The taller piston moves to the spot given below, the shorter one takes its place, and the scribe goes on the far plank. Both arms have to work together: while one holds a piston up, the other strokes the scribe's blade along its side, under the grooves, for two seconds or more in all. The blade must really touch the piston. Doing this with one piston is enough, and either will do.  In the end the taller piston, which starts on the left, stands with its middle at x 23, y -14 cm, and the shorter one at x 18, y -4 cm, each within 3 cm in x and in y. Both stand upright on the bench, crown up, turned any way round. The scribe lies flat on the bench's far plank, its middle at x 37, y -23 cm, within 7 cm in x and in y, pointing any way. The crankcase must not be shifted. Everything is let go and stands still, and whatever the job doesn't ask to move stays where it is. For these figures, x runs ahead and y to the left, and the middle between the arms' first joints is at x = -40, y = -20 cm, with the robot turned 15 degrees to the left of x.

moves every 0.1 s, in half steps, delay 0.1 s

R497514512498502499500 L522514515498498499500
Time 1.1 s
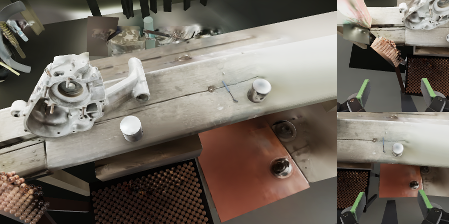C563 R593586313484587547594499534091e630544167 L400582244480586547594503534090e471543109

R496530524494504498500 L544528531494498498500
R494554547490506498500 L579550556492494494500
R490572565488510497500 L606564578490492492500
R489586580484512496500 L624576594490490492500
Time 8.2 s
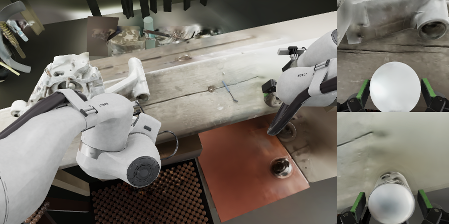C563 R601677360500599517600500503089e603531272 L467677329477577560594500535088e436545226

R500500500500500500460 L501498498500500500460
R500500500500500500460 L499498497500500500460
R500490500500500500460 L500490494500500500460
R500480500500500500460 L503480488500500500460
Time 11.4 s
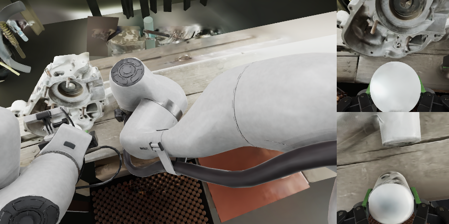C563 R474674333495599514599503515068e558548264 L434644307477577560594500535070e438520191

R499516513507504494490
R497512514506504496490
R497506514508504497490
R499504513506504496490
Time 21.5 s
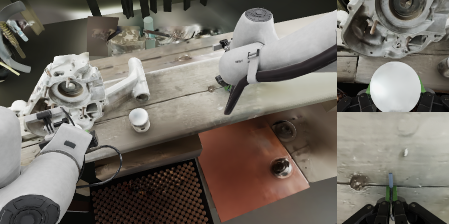C563 R558684374500600501593500537006e589546285 L434645307477577560594500535070e438521191

R480408490487522527494 L527504518502500496490
R467386486477536545494 L556506536504500491490
R458372487472546558494 L593510562506498485490
R456368491470548563494 L619514584506498481490
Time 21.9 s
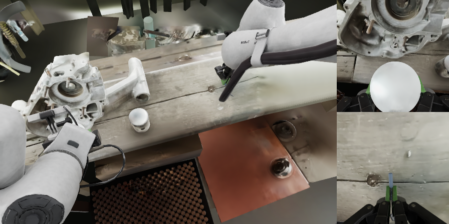C563 R553674375484599497596516523006e593544284 L437645308478576561593498535070e438521193

R444384490469550565494 L635518599507498477490
R429400488469550565494 L637524604506496474490
R411426490469550565494 L635526607507496473490
R397444492469548565494 L633528607505496472490
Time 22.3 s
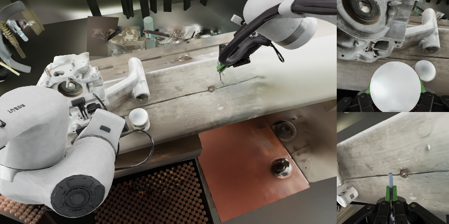C563 R544658378450586494586550492006e602540283 L456645319485575565593489535070e439524200

R388462495468550567494 L633530609505496472490
R382476499468550567494 L635530609505494472490
R384486504470550568494 L635530609505494472490
R386490509471552566494 L637528608505494472490
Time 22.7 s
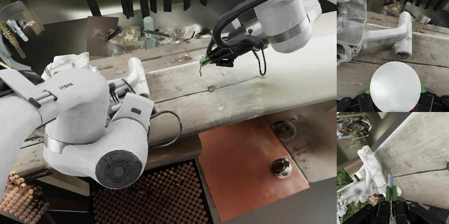C563 R526651379421562501557573463006e606543286 L475647332492573568591477535070e439532212

R399498498475546557494 L637528608505494472490
R410502487477540547494 L635528609505494472490
R433512468484524528495 L595526584502496479490
R451518452490512513494 L554524559500496485490
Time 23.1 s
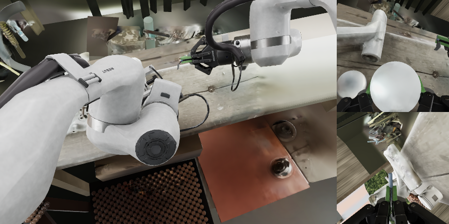C563 R510650381408536516521580444006e608549291 L495649345499570571587465535070e441541223

R473514454495504502494 L520518536497496490490
R489508463 L501512524496496494490
R501502472 L499506519498498495490
R505502476 L499504513
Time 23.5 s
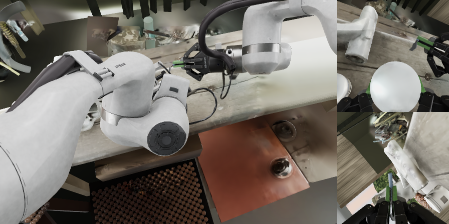C563 R505651378407531518515579441006e608551292 L500651349501570572585462536070e442546228

R505502476 L499506508
R505502476 L500506504
R506498481 L499506502
R505494487
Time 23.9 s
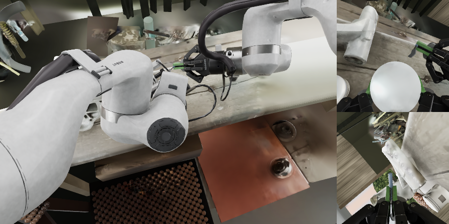C563 R505652376407532518516579440006e608551292 L500651351501570571584461537070e442547228

R502494494
R501496498
L503498497
L503498497
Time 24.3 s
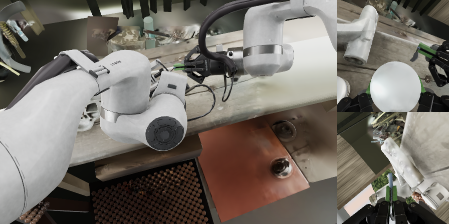C563 R505651374407533518517579441006e608549291 L499652351501571571584461537070e441547229

R498504504 L503498497
R498502504
R498502504
R498502504
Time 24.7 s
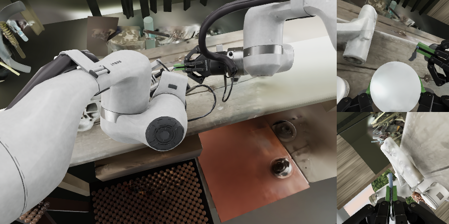C563 R505651374407534518517579441006e608549291 L500652351502571571585461536070e441547229

R498502504
R498502504
R498502504
R500502496
R498502488
R499506480
R498508473
R500514474
R501516477
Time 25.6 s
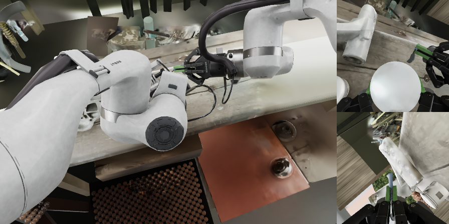C563 R505653373408533518516578439006e608549291 L500652351502571571585461536070e441547229

R502516484
R502518490
R503520497
R504524500
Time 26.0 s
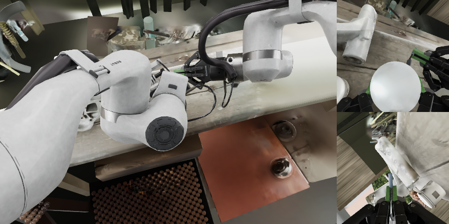C563 R505655371408534518516577439006e608549291 L500652351502571571585461536070e441547229

R506526502
R503528503
R503528503506498500495
R500528504506496500495 L497498501
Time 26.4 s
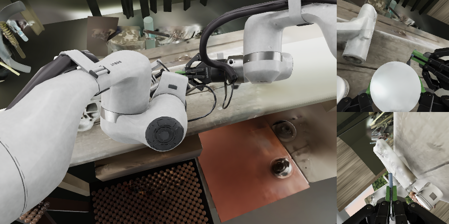C563 R507657371408534518516577439006e608550292 L500652350502571571585461536070e441547229

R500530504506496502495 L497498501
R500530506504496502495 L497496501
R498528506482504506495 L497496501
R498524506461512510495 L499496502
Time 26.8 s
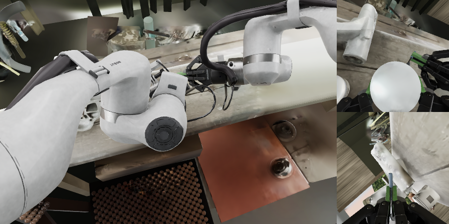C563 R508660371408534519516577438006e608552293 L500652350502571571585461536070e441547229

R496514505445518514495
R493506506436522515495
R490478503450516512495 L501504498
R486456498466510510495 L501504498
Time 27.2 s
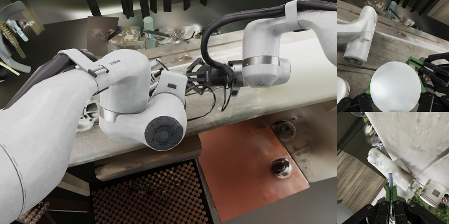C563 R508663371408534519506559420006e608553294 L500651351502570571585461536070e441547229

R481442494490502504495 L501504498
R481432488508494501495 L501504498
R486446486533486494495 L501504498
R493464484552478489495 L501504498
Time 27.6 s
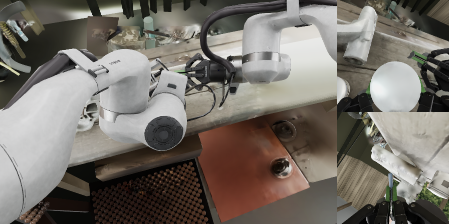C563 R506657372407533519503555416006e608551292 L500651351502570571585461536070e441547229

R498486484559476488495 L503504499
R502500486559476488495 L503504499
R503510488541484491495 L503504499
R504514491526490495495
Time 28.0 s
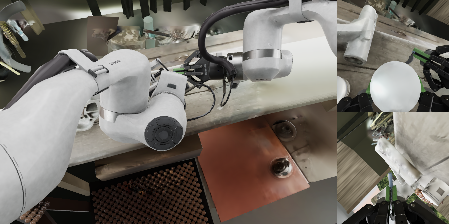C563 R505654372408533518513574434006e607549291 L500651350502571571585461536070e441547229

R505516493513494499495
R503520497509496499495
R501522498506496500495
R498524499504496502495
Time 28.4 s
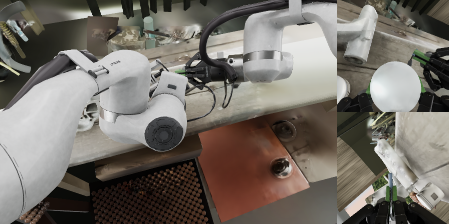C563 R507656371408534519516578439006e608549291 L500651350502571571585461536070e441547229

R497524501
R497522503504496502495
R496522505506496502495
R495522507506496502495
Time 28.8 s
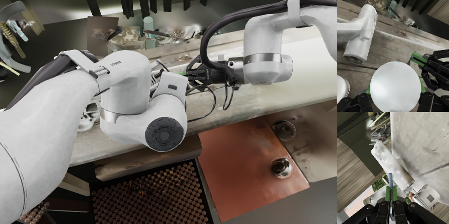C563 R508659371408535519517577439006e608551292 L500652350502571571585461536070e442547229

R493522506484504508495
R493520506461512512495
R491512505444518516495
R491504507435520516495
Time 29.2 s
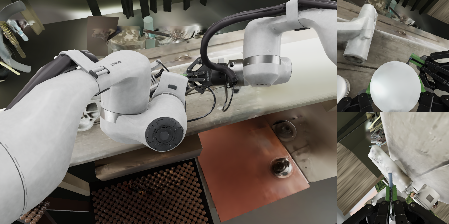C563 R508662371408535519513571430006e608552293 L500652350502571571585461536070e442547229

R486476503449516514495
R481454499465510512495
R478440491491500505495
R477432486508494501495
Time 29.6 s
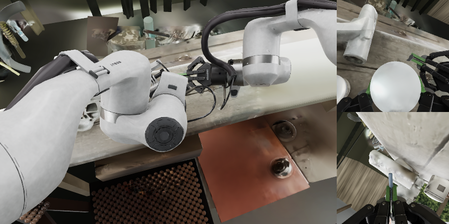C563 R508661372408534519502553415006e608552293 L500652350502571571585461536070e442547229

R485444485532484496495
R492464484551478491495
R498484484558476489495
R502498486558476489495
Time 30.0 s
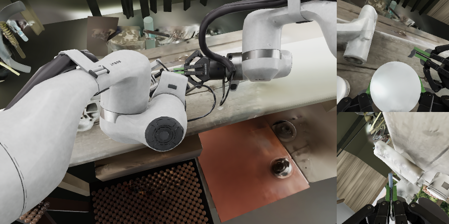C563 R505654372408534519508564424006e607549291 L500651350502571571585461536070e442547229

R503508488542482493495
R504512491525488497495
R503514493513492499495
R500518494508494501495
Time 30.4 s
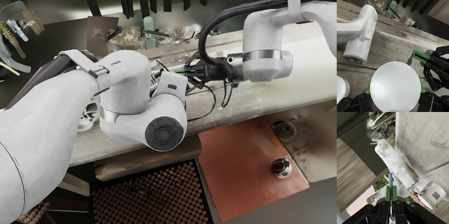C563 R506655372408534519516577438006e607549291 L500652350502571571585461536070e441547229

R500520496506496502495
R499522497506496502495
R498522499505496504495
R497522501505496504495
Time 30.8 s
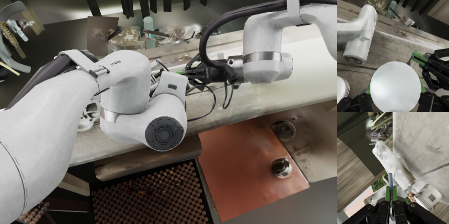C563 R507658371408535519517577439006e607550291 L500652350502571571585461536070e441547229

R497522503505496504495
R494522504505496504495
R492516503505496504495 L497496501
R490512503505496504495 L497496501
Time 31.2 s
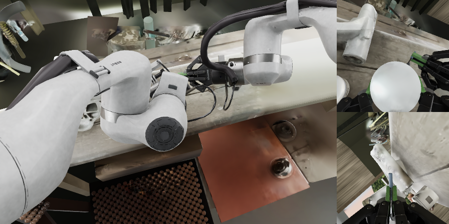C563 R508661371408535519517577439006e607551292 L500652350502571571585461536070e442547229

R488508502506496502495 L497496501
R489504500506494502495 L497496501
R489504500506494502495 L497496501
R489504500506494502495
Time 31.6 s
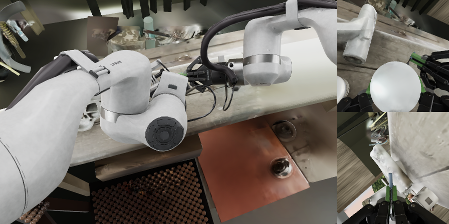C563 R508661372408535519516577439006e607552293 L500652350502571571585461536070e442547229

R492504499504496502495
R493504497
R495504496
R497504497
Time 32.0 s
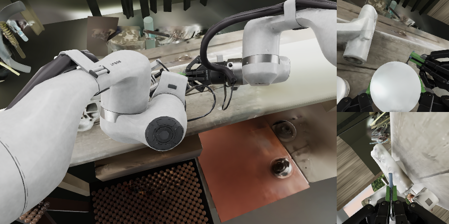C563 R507661372408533518517579441006e606553293 L500652351502571571585461536070e442547229

R498502495
R500502496
R500502496
R500502496
R500502496
R500502496
R500502496
R500502496
R500502496
R502506496477506504495
R502510496455514510495
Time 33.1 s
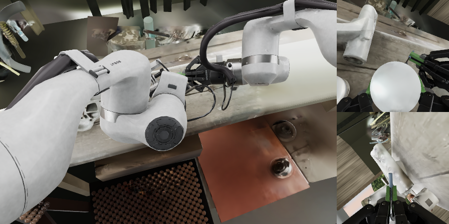C563 R507662372407533518516578440006e606553294 L500652351502571571585461536070e442547229

R502506501437522511495
R503498508429524514495
R512482535449518509495 L502504496
R521468560468512504495 L500510494
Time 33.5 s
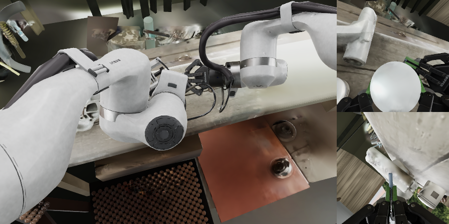C563 R506664371407533517507561421006e606554294 L500650351502570571585461536070e442547228

R542468576483506473495 L503534499493502512490
R562472580487500447495 L504556502488506523490
R575478574489496422495 L506578507484510534490
R579472571491496412495 L511592511481514540490
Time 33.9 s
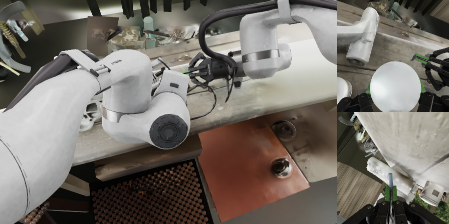C563 R512665377413547511517551415006e603553293 L499653351498572570587467537070e443548229

R575478565495498407495 L511598520482516544490
R570492561497500408495 L511600526482518544490
R560518555499500409495 L510592528484516539490
R549540550498500410495 L508582527487514531490
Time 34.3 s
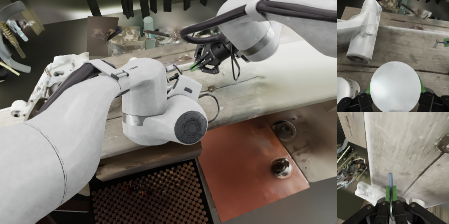C563 R523665383444583503545533417006e590548287 L500664351486576564593488535070e447553233

R536560545497498412495 L507570525492510520490
R529574546497498412495 L504562521495508513490
R517572548501500435495 L501550518497506507490
R506566548503504460495 L500544515498506506490
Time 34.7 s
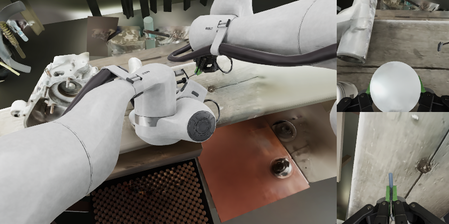C563 R528673383487599498559506420006e576554285 L501672352481577561595498532070e451560237

R503552545503506482495 L500536515498506506490
R509540541501508492495 L503532514498506504490
R509522536501508498495 L504526512500506504490
R505512530502508501495 L504522512500506504490
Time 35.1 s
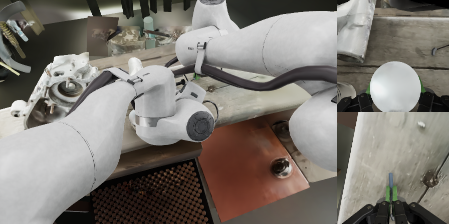C563 R529683386500600499561499421006e569564287 L500675352480577561594498533070e451562238

R502502527502508501495 L504520510500506504490
R501498524502508501495 L504518510500506504490
R502498522502508501495 L504520510500506504490
R502498522502508501495 L504518510498506504490
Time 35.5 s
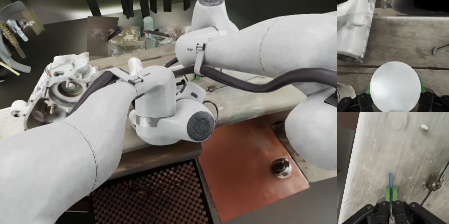C563 R529684386500600499561499420006e569565288 L500676353480577561595499532070e451562238

R502498520501508503495 L505514509499506502490
R502498520501508503495 L503506508
R503498519501506503495 L500502504
R501498513
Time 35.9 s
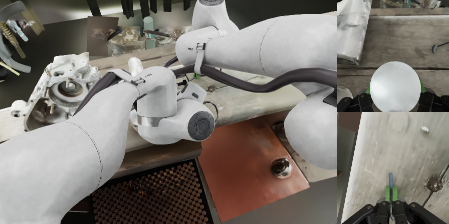C563 R529684388500600500559500419006e569566289 L501677354480577561595501531070e452564239

R496498505
R494498500 L502502496
R493498497 L502502496
R495498496 L500502496
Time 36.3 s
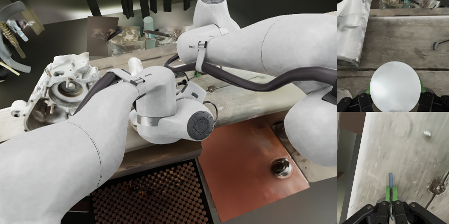C563 R530684390500600500558500418006e570567290 L501677354480577561595500530070e452565239

R497498497 L500502496
L500502496
L500502496
L500502496
L500502496
L500502496
L500502496
L500502496
L500502496
L500502496
R503496499500500500540 L500502496500500500516
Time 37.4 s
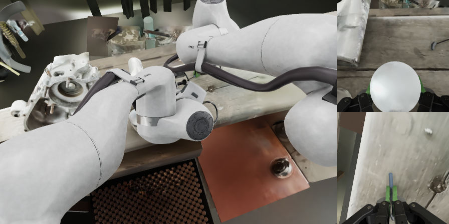C563 R529684389499600500558500418006e570567290 L501677354481577561596500530070e452565239

R503492499500500500540 L500500496500500500516
R503484499500500500537 L500494489500500500516
R501478498500500500527 L501486487500498500510
R501464498500500500518 L503470482
